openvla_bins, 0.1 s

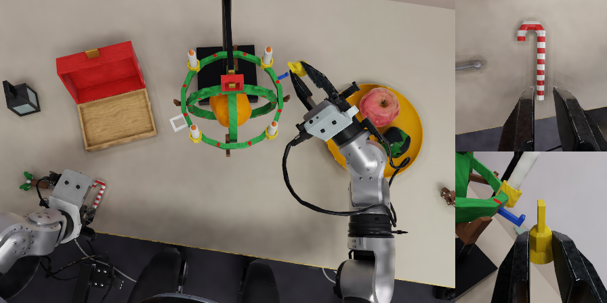R 112 -125 670, -59 -80 8, 69 -56 -46, 16. L -256 109 791, 12 -8 99, 94 33 -9, 15. Camera 828, 0 -24 -97

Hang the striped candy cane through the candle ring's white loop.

127 129 128 128 128 128 0 128 128 130 128 128 128 43
